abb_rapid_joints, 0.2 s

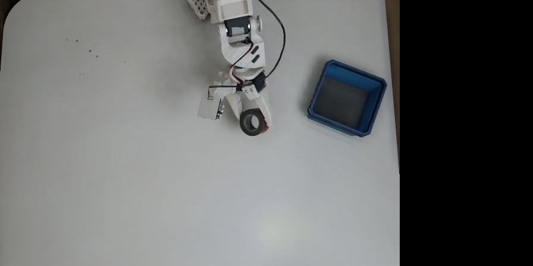R joints -10 -26 58 8 51, 240 47 84, 74 12 -67, -30 -82 -48, 43. Camera 385 -35 723, -19 -1 -98, 3 100 -1
MoveAbsJ [-10.1,-25.7,58.3,8.3,51.4], vmax, fine, tool0;
g_MoveTo 42.5;

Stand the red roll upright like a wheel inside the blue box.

MoveAbsJ [-14.2,-25.1,51.7,16.2,40.2], vmax, fine, tool0;
g_MoveTo 29.3;
